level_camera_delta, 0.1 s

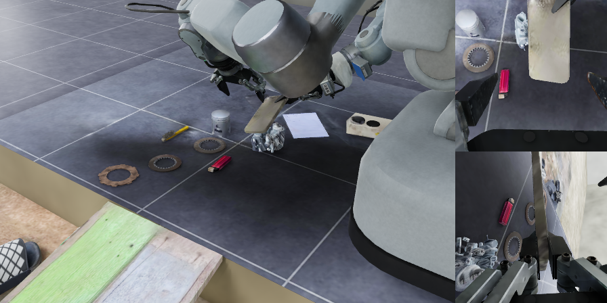R 138 552 1217, -87 45 -23, -45 -89 -4, 10. L 45 496 1122, 32 81 49, 87 -4 -50, 94. Camera 734, 0 50 87, 100 0 0

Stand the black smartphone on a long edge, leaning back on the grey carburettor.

R505505505488504488490 L500500500500500500501
